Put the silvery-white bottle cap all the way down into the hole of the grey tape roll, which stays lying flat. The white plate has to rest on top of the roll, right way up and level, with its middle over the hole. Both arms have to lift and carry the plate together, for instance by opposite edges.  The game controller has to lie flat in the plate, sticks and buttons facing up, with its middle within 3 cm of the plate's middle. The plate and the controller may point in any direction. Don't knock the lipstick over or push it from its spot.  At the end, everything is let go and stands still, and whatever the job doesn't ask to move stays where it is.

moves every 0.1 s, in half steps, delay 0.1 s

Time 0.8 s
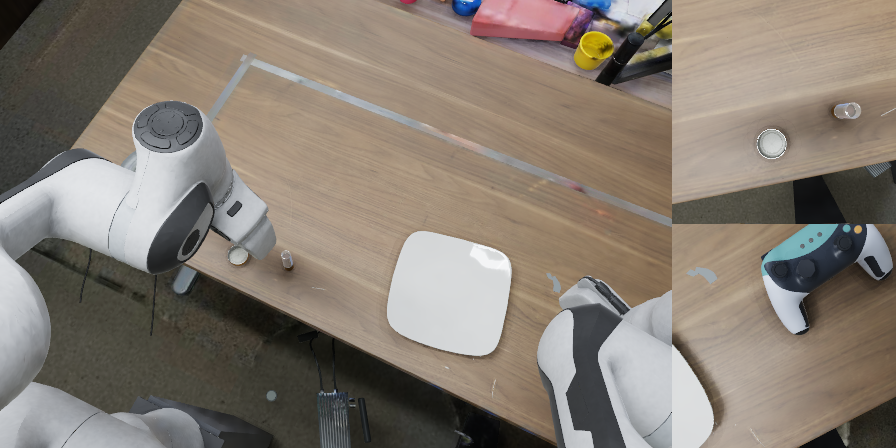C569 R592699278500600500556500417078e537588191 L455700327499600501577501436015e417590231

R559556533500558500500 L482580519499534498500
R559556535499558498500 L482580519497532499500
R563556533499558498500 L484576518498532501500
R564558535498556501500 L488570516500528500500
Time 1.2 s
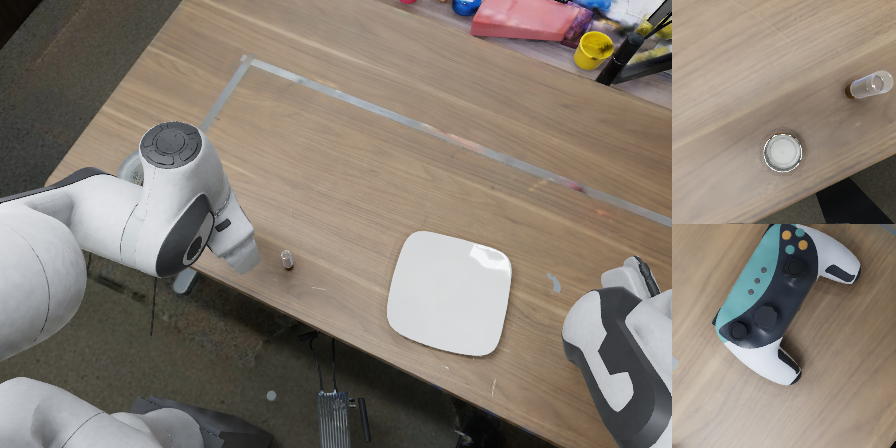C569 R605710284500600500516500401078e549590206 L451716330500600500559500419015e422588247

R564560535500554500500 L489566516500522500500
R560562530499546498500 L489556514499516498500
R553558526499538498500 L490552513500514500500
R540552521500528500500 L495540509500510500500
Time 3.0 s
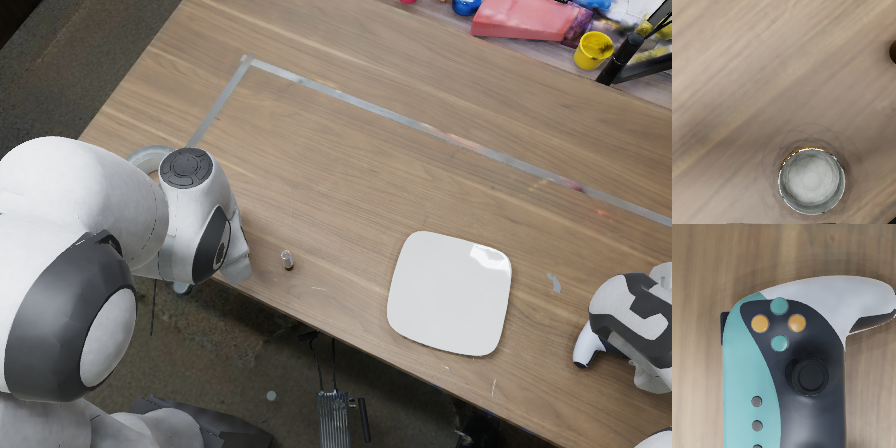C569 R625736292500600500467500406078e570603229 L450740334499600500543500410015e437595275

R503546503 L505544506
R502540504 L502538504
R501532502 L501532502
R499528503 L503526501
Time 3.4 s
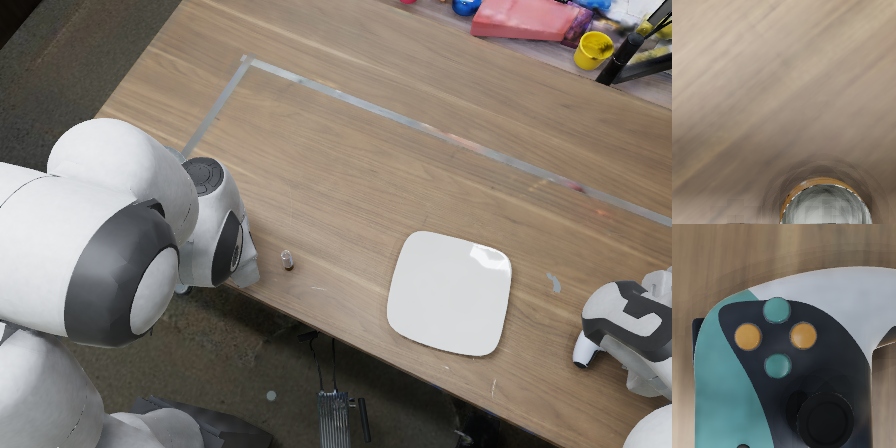C569 R626745291500600500467500406078e574608234 L451749335499600500543500410015e442600286

R501522502 L501518502
R501516502 L501514502
R501508502 L498506501
hold
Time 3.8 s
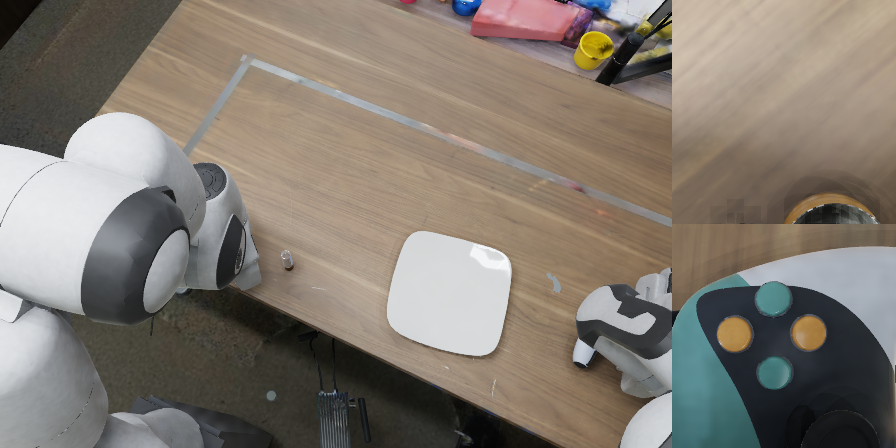C569 R626749291500600500467500406078e576610236 L451753335499600500543500410015e443603289

hold
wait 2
R500502500500500500493 L500498500500502500493
R500500500500500500493 L500500500500502500493
R500500500500500500486 L500500500500500500491
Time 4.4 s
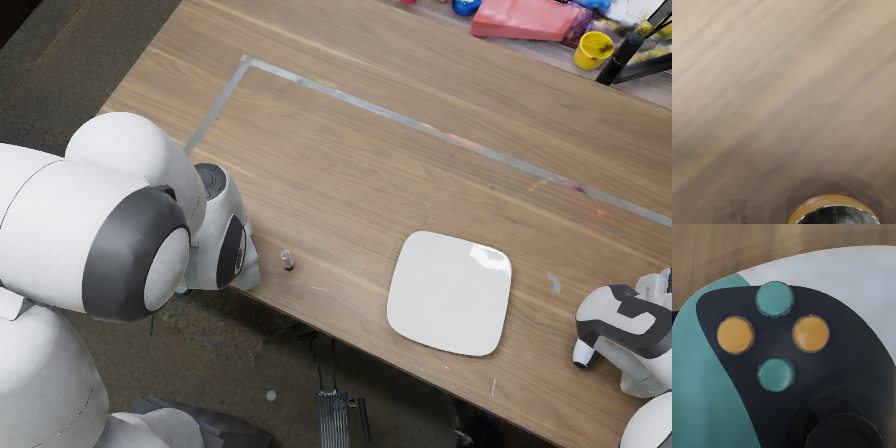C569 R626749292500600500467500406069e576611236 L451752336499600500542500409004e443603289

R500500500500500500486 L500500500500500500495
R500500500500500500486 L502500499500500500495
R500500500500500500493
R500500500500500500493 L500500500500500500514
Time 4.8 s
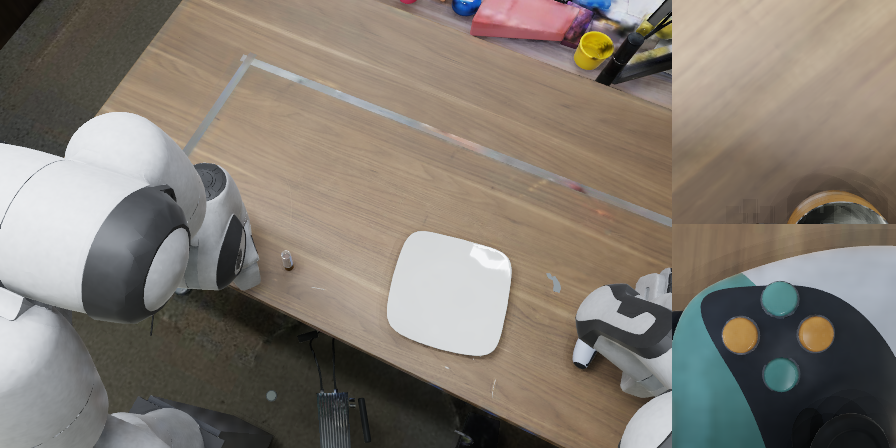C569 R626749292500600500467500406067e576610235 L451752336499600500542500409004e442602289

R500480500500500500493 L500486500500500500496
R500460500 L500472500500500500495
R488424503500496500490 L499446498500500500495
R476404506500490500490 L499434498
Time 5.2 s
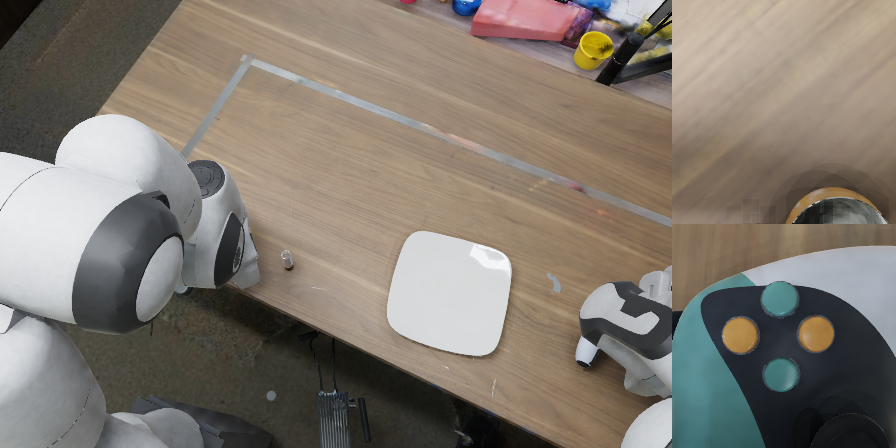C569 R626744292500600500467500406067e573608233 L451749336500600500542500409004e441600285

R436418518500486500490 L486422508
R406442529498484501490 L474416520
R381476538500480500490 L450430540
R384488539499480498490 L437448550498500501514
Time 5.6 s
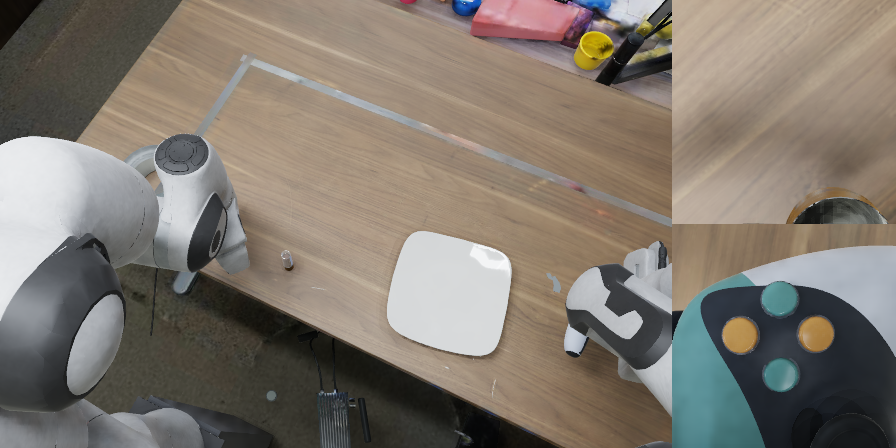C569 R611730297499600500478500402067e563599227 L447733339500600501542501409004e434593272

R391494536499480498490 L427478561498500501496
R389496536499478498490 L426490564498502501495
R386496540502478499490 L428500565498502501495
R387496537502478499490 L428504565
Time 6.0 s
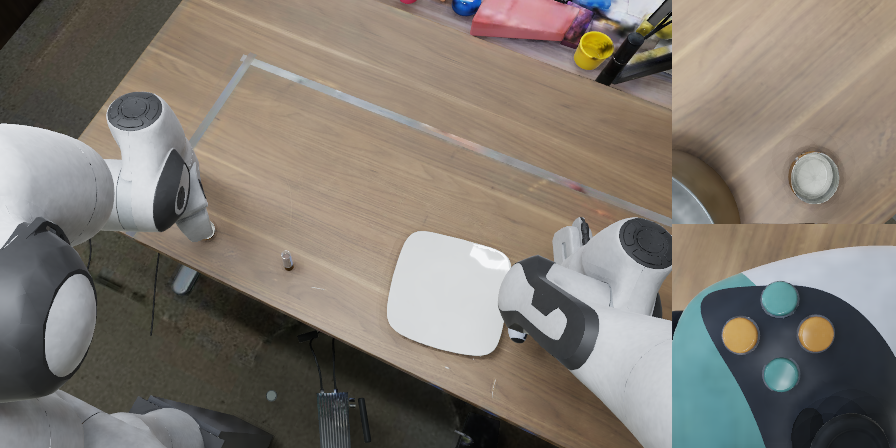C569 R587729305500600500495500400067e556598227 L432727351499600500542500409000e430592272

R390498538500480500490 L433506561
R500500500500500500490 L500500500
R500500500500500500490 L500500500
R512500497 L505498498
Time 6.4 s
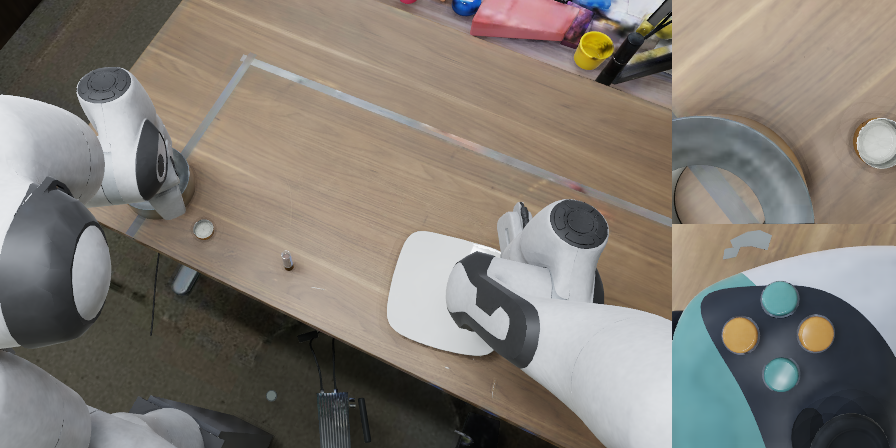C569 R573729310499600500503500400067e551597229 L424728358499600499542500409000e430595278

R460498513 L473502519
R486496504 L495504504
R520496495 L511500500
R506496499
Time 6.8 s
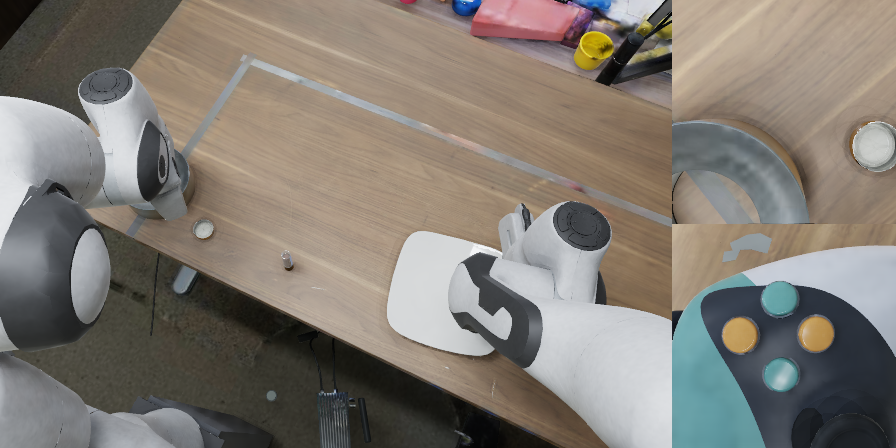C569 R572729310499600500505500400067e552598229 L424728359499600499542500409000e430595278

R495496502 L491500500
L500500500
R505500498
hold
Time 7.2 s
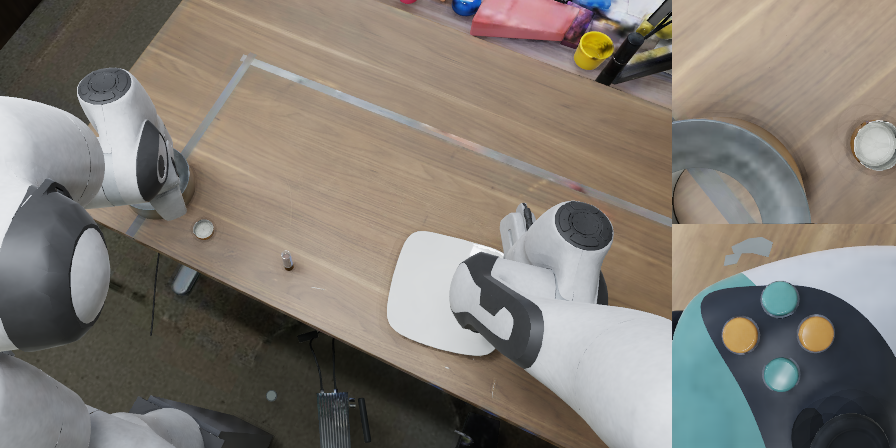C569 R572729310499600500505500400067e552597229 L423728359499600499542500409000e430595278

hold
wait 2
L505502496500510500517
L513506490500520500517
L519512483500536500515
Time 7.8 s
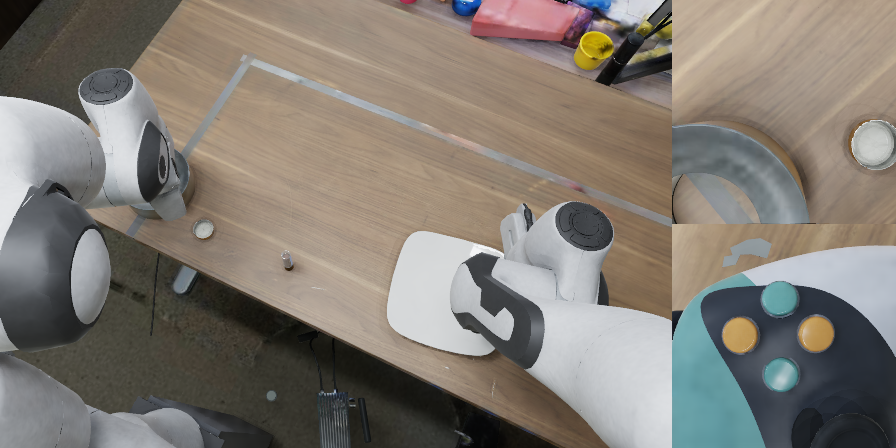C569 R572729310499600500505500400067e552597229 L424728358499600499535500406018e430595278

L520514482500548500500
L520514482500556500500
L520512482500560500500
L519514483500554500500
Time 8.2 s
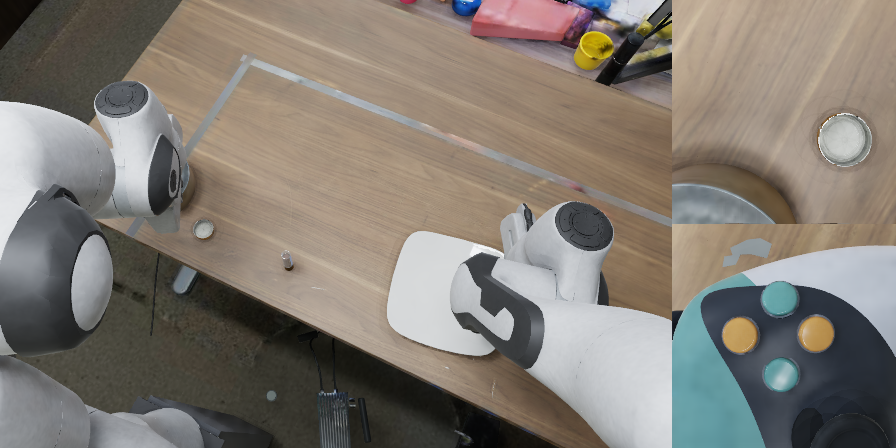C569 R572729310499600500505500400067e552597229 L429731354499600499495499400016e431595278

L515514485502548499500
L514514487502540499500
L514518487499532498500
L512522492497516499500
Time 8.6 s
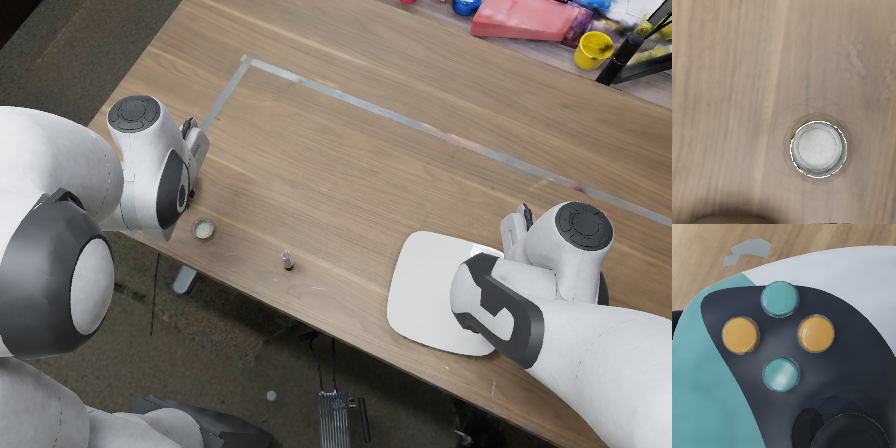C569 R572729310499600500505500400067e552597229 L432733351499600500468500405016e431595278

L507524497
L503514501
L501504502
hold
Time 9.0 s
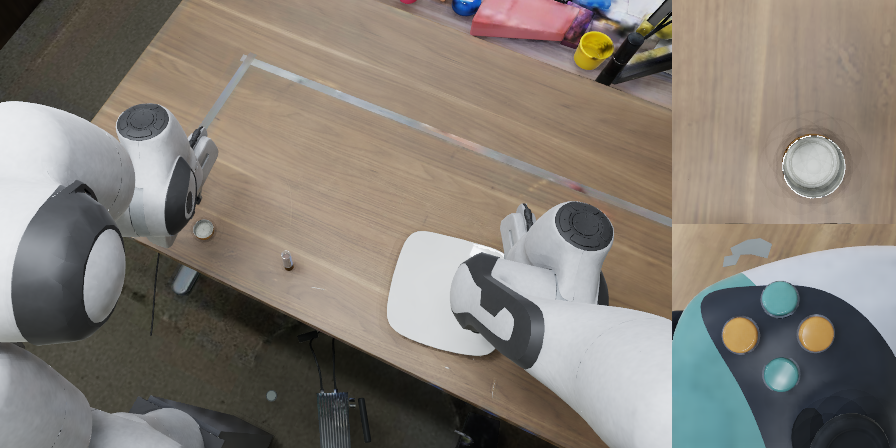C569 R572729310499600500505500400067e552597229 L433736350499600499464499407016e432596281

hold
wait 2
L509514496
L516528493
L521544493
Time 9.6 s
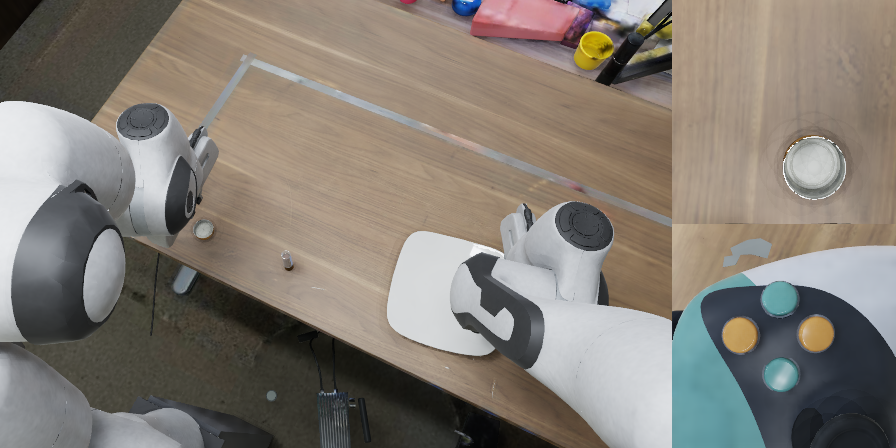C569 R572729310499600500505500400067e552597229 L434738350499600499464499407016e432597282

L515550495
L508544499e493524543
L503540501e483524540
L497532503
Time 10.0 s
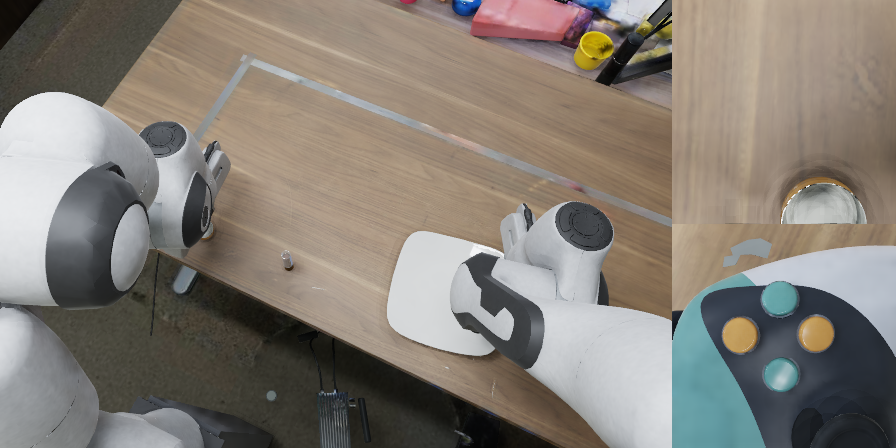C569 R572729310499600500505500400067e552597229 L437747349499600499464499407016e434601289

L501528502
L507522501
L503516501
L498508501e487506510
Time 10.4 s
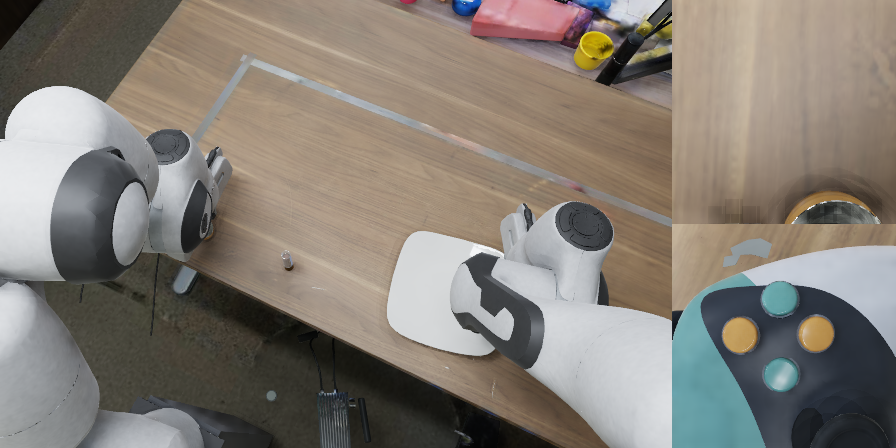C569 R572729310499600500505500400067e552597229 L437752349499600499464499407016e432604294

Le486502504
hold
hold
L504500500
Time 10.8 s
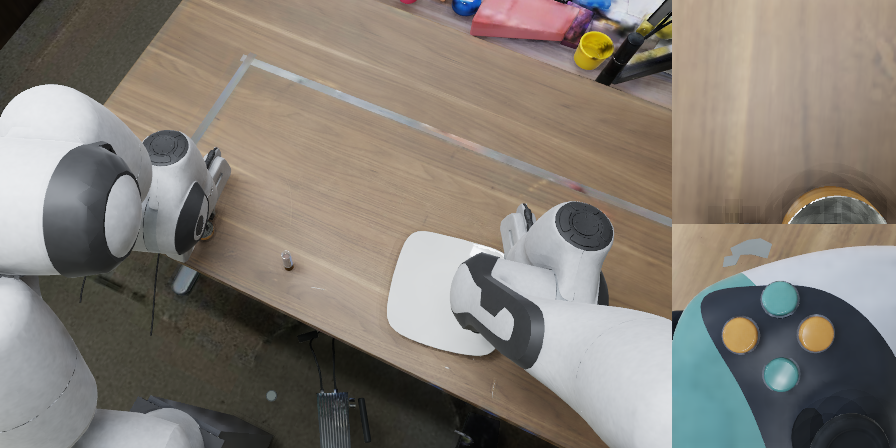C569 R572729310499600500505500400067e552597229 L437752349499600499464499407016e431605295

hold
hold
hold
L500500500502500499493
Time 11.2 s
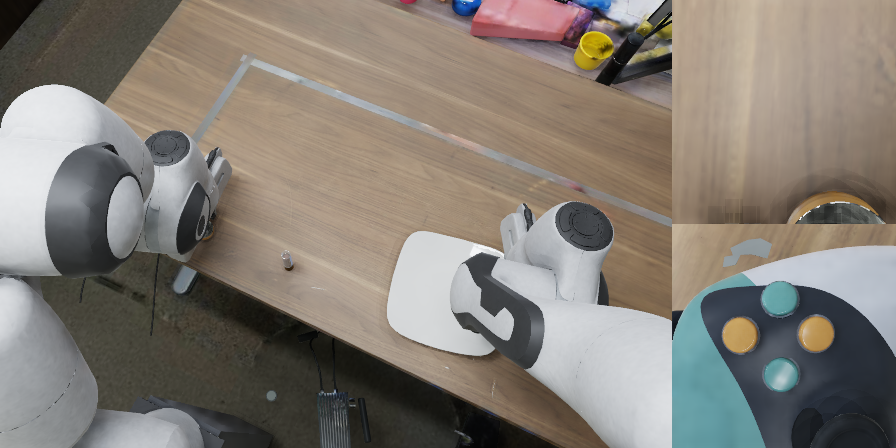C569 R572729310499600500505500400067e552597229 L437752349499600499464499407016e431605295

L500500500502500499493
L499502498500500500492
L500500500500500500495
L501500502500500500495
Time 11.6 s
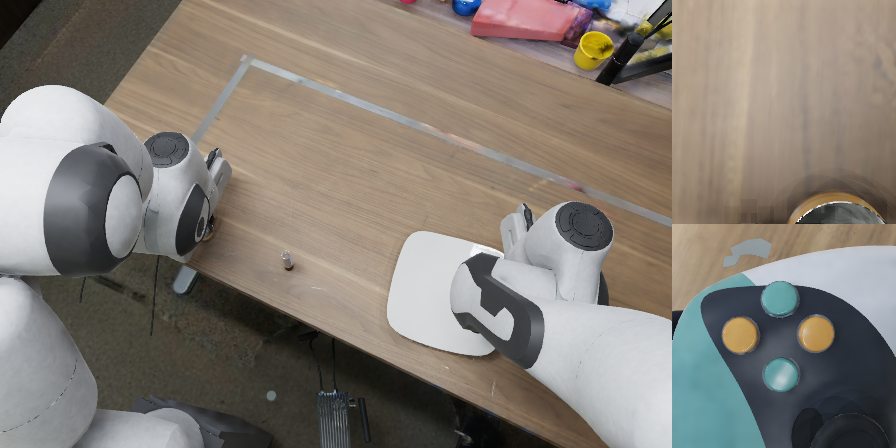C569 R572729310499600500505500400067e552597229 L437752349500600500464500407005e431605295

hold
L500500500500500500514
L500500500500500500496
R488498503 L500478500500498500495
R475498509500498500490 L500456500500498500495
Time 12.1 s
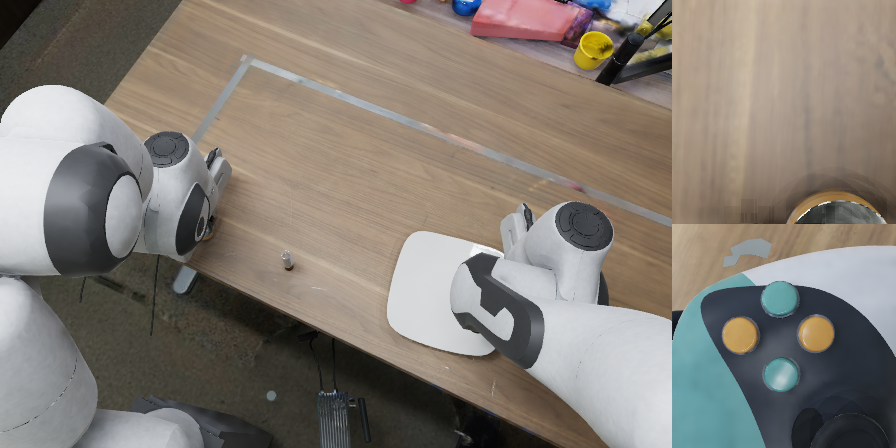C569 R571729310499600500505500400067e551597229 L437752349500600500465500406004e431603292

R456498515500496500490 L493416503500488500500
R447498519500494500490 L485396507498478501500
R440500522499492498490 L453408532498468501500
R436504524499492498490 L426434555498462501514
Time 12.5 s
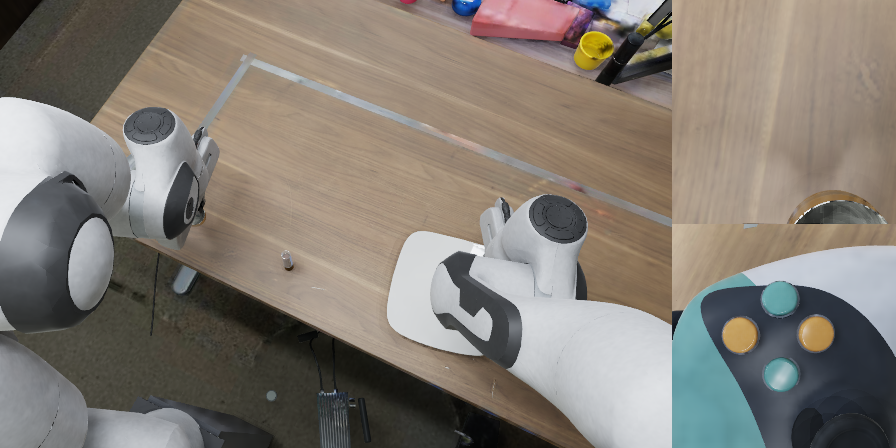C569 R562729313499600501509501400067e550598230 L434736351499600500476500403004e429597282

R442508522499494498490 L412478568500466500496
R451514518500494500490 L419498565500472500495
R471520513 L440512551500480500495
R481526511 L447514543500486500500
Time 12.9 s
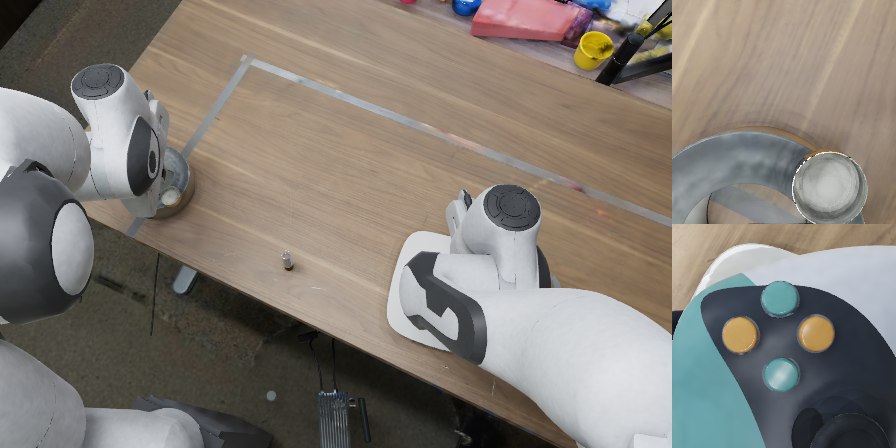C569 R550731318500600501515501401067e547599233 L416731365499600500501500400000e425597283

R494522505 L469516525
R500500500 L500500500
R500500500 L500500500
L496496502
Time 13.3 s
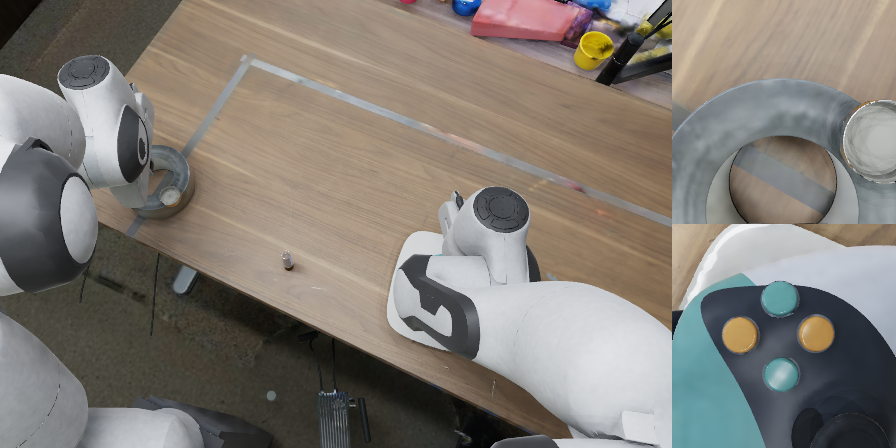C569 R550733318500600501515501401067e547601236 L413732368499600500504500400000e424600288

R497508499 L489504505
hold
L503498501
hold
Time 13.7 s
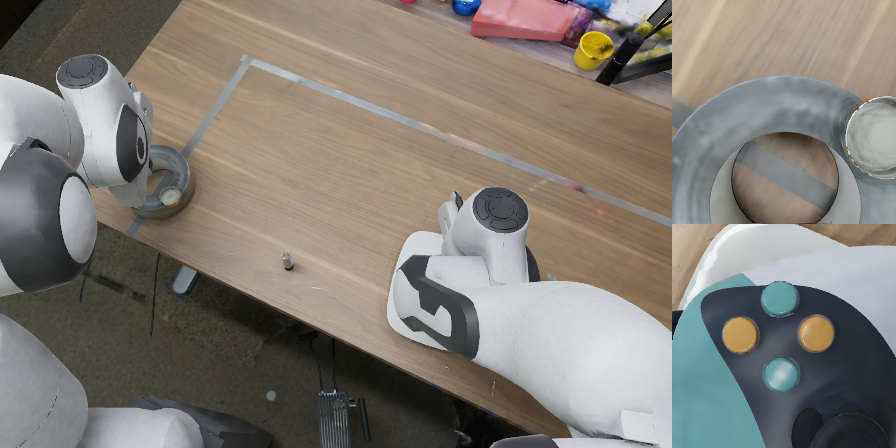C569 R549734318500600501515501401067e547601236 L412732368499600500504500400000e424599287

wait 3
R500514500 L515500489500500500517
R500528500 L528502479500500500517
R501542502 L542506470500500500515
R502544504 L540508471
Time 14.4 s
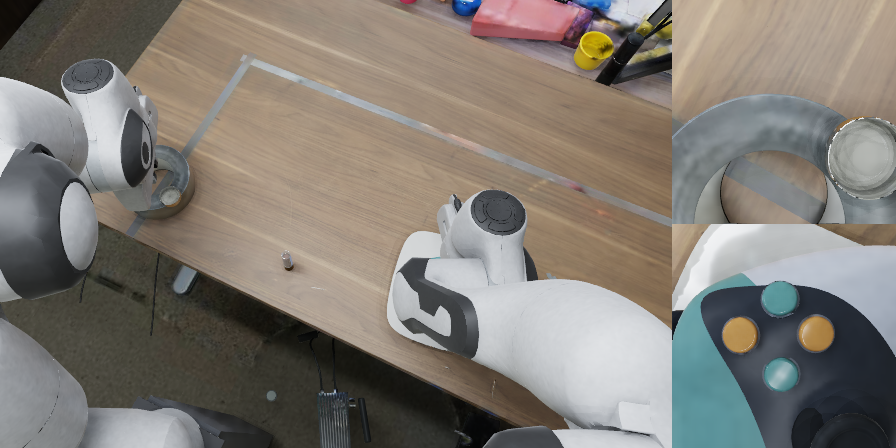C569 R549737318500600500514500401067e548602238 L415733365499600500503500400018e425599286

R500536504 L530514478
R499530503 L521518484
R501522502 L510520493
R503516501 L504518498
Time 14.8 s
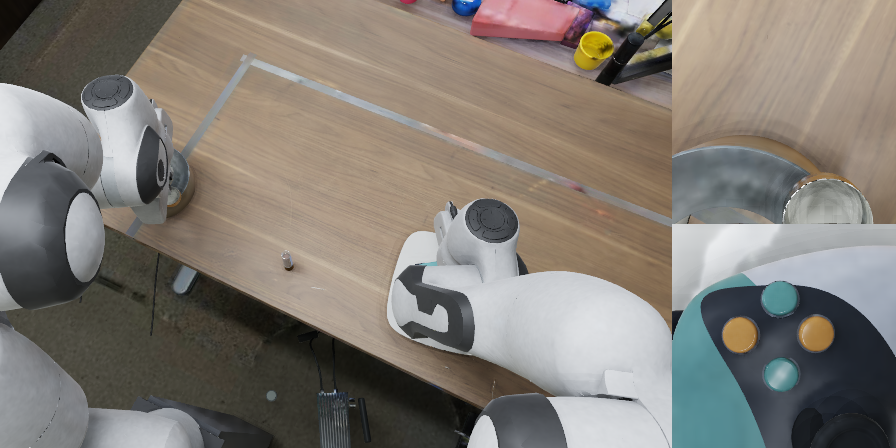C569 R549744318500600500514500401067e549606243 L421735361499600500503500400016e427598285

R501508502 L501510502
L502504504
hold
hold
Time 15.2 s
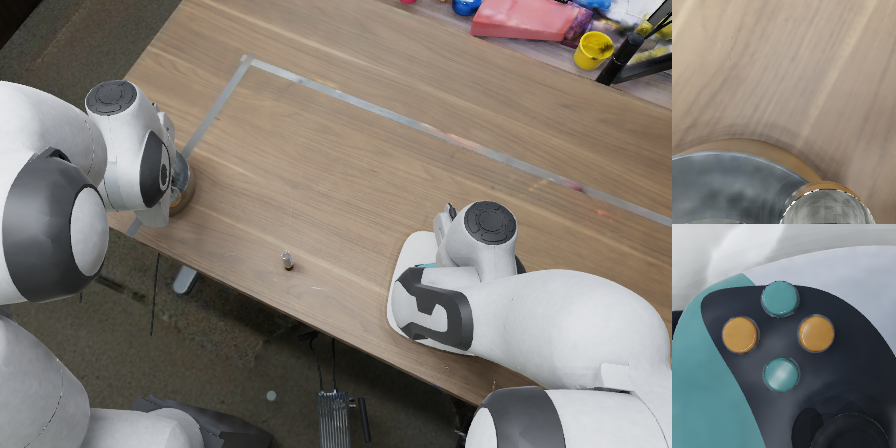C569 R549745318500600500515500401067e549607244 L421737361499600500503500400016e427599287

L501508502
L502514504
L502512504
L501508502
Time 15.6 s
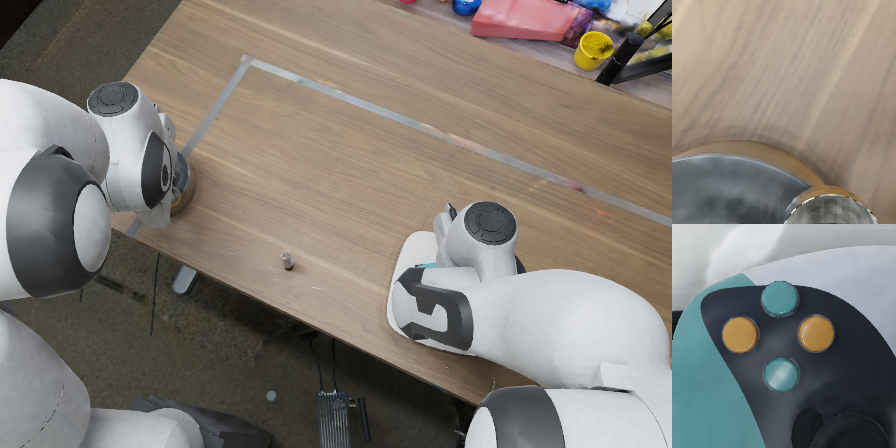C569 R549746318500600500514500401067e549607244 L421739361499600500504500400016e427600288

L500506500
L500508500
L501510502
L499510503
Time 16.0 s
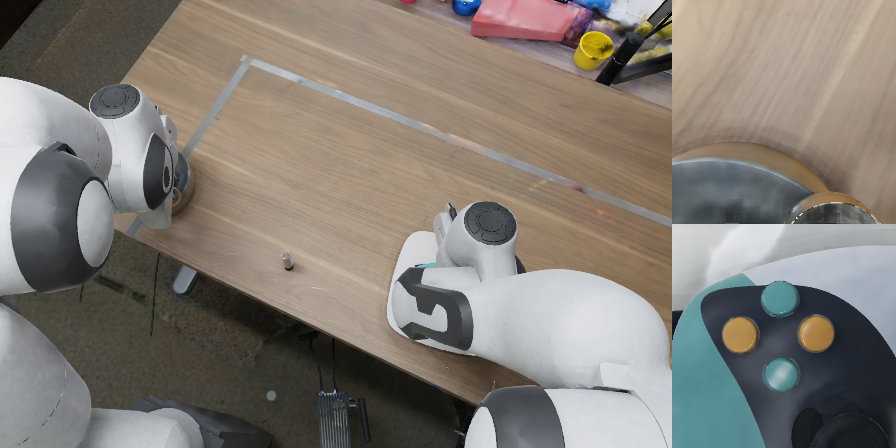C569 R549746318500600500514500401067e549607244 L421740361499600500504500400016e427601289

L499508503
L499508503
L501508502
L501510502
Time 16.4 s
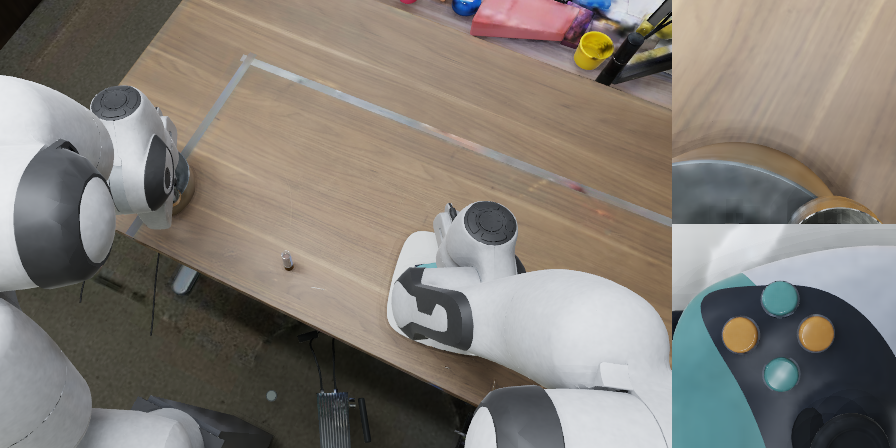C569 R549746318500600500514500401067e549607244 L421741361499600500504500400016e427601290

L500500500
hold
L500498500
hold
L499500498500500500495
L499500498500500500495
L499500498500500500495
L501500497500500500495
L500500500500500500495
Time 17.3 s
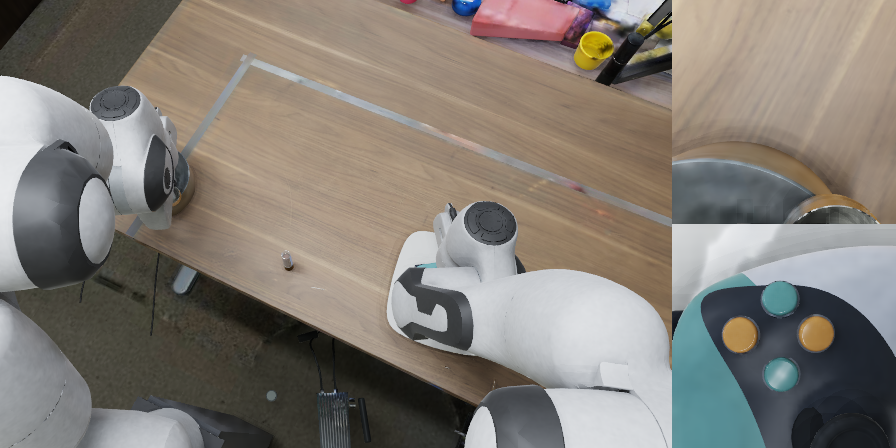C569 R549746318500600500514500401067e549607244 L421741361499600500504500400005e427601290

L500500500500500500495
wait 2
L499490503500500500508
L497478503
L482472514
L468474525
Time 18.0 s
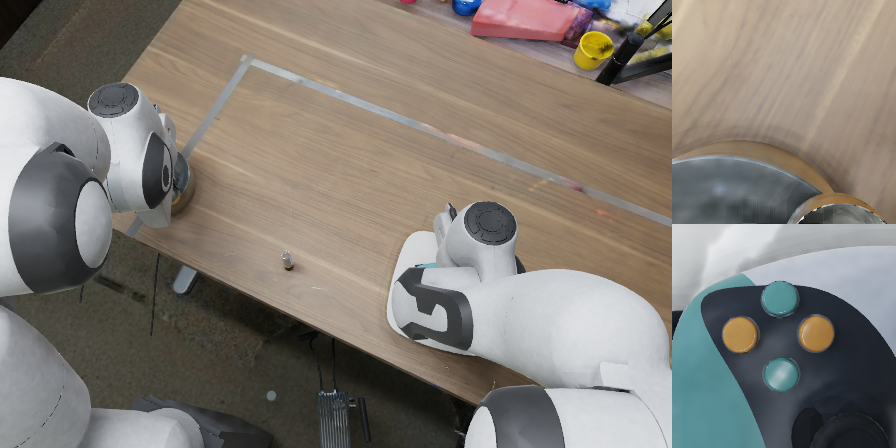C569 R549746318500600501514500401067e549607244 L421738362499600500504500400004e426600289

L456488535
L458498538
L473508527
L484512518
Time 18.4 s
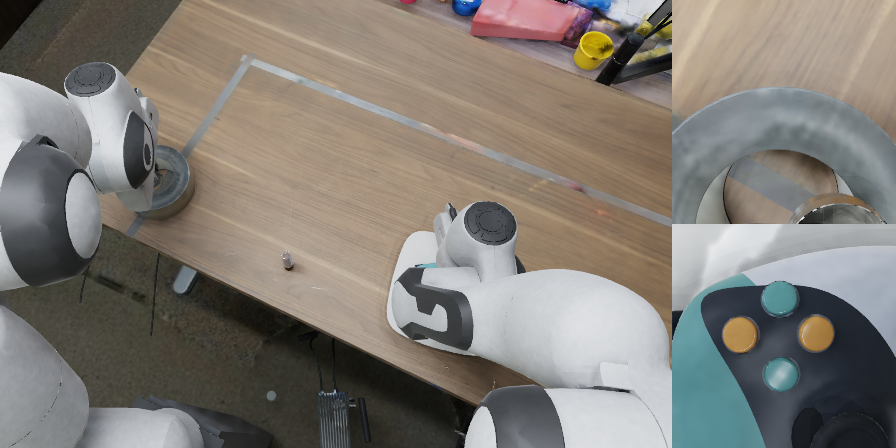C569 R549746318500600501514500401067e549607244 L412736369499600500504500400004e424601290

L495522504
L499530503
L501542502
L502544504
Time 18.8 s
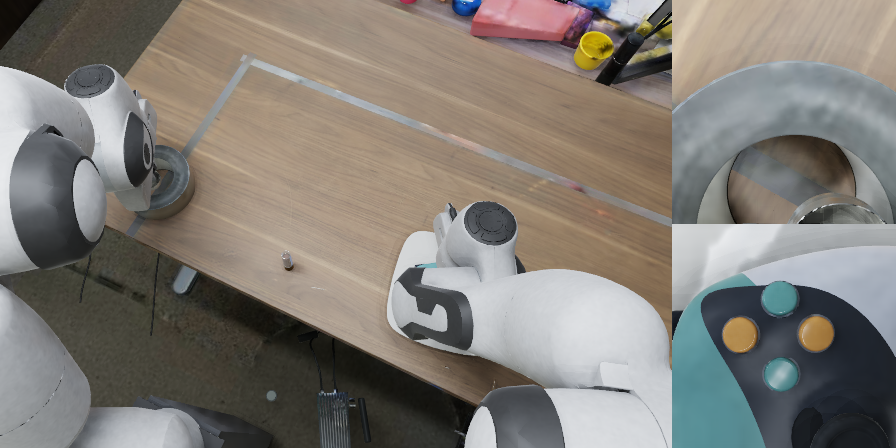C569 R549746318500600501514500401067e549607244 L411741369499600500504500400004e424604294

L500542500
L499538498
L500528496
L501520497
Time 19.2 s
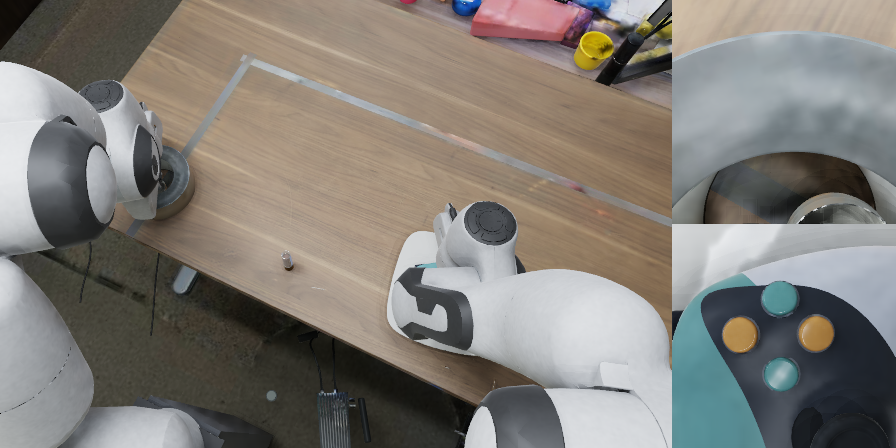C569 R549746318500600501514500401067e549607244 L412749368499600500504500400004e423608300

L501512497
L500508500
L500504500
hold
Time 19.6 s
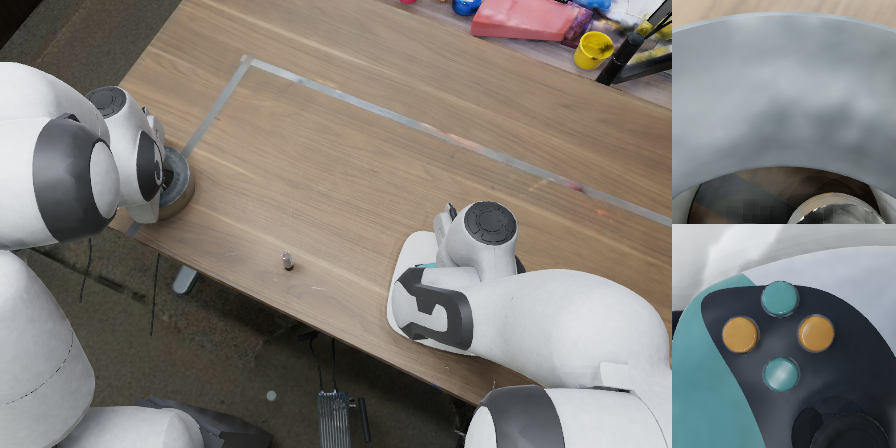C569 R549746318500600501514500401067e549607244 L412752368499600500504500400004e423610301

hold
hold
R500500500498498501514 L501500502500500500514
R500500500498498501512 L501500502500500500506
R500500500498500501511
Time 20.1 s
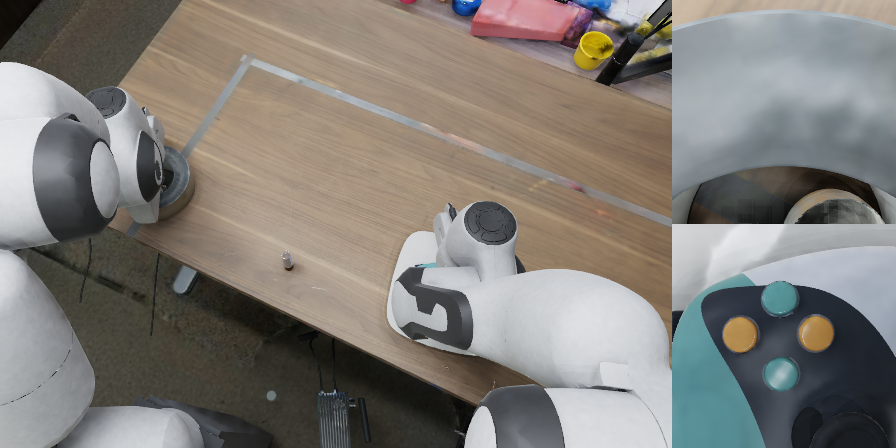C569 R549746318500600500515500401079e549607244 L412751368499600500504500400015e423610301

R503496501 L500502500500500500495
R502496499
hold
hold
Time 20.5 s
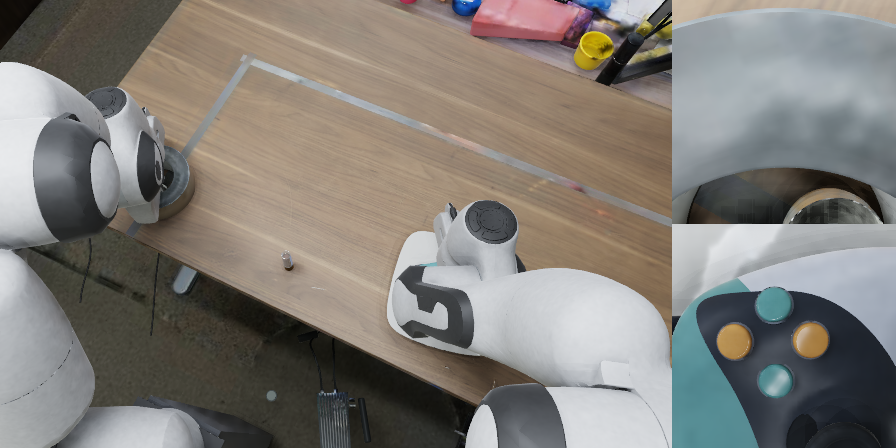C569 R549746318500600500515500401078e549607244 L412752368499600500504500400007e423610301

hold
R500490500 L500478500
R500480500 L500456500
R500464500 L501416497497498499500
R499458498 L502394495
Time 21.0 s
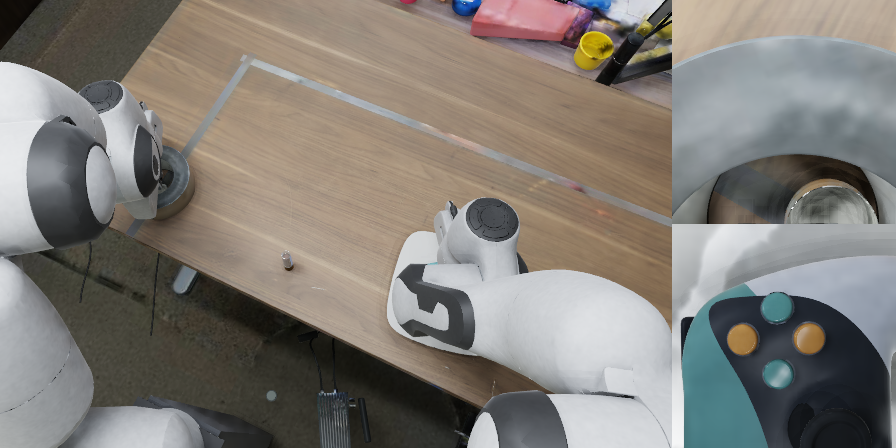C569 R549742318500600500515500401078e548605241 L412744369500600500504500400007e424605296

R499448498501500502500 L544402487493494499520
R499442498503498501500 L585422480489492496520
R508440483508494503493 L624462478487490495512
R515444469511492506493 L624482479489486494500
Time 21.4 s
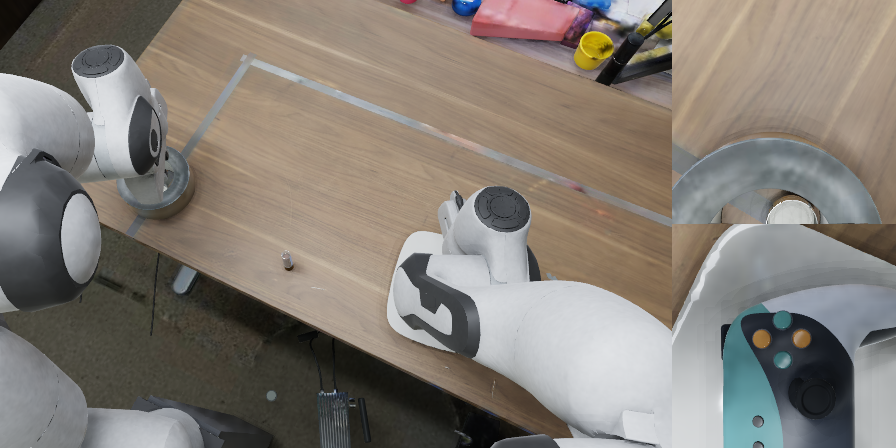C569 R550732318499600502516502401075e547600234 L424728366502600495508495400029e427598284

R525464447515488509486 L622498478487486495500
R529478441517486510486 L624500479485486496500
R529492437522486510486 L625498481482484495500
R530492439522486510486 L623500482482484495500
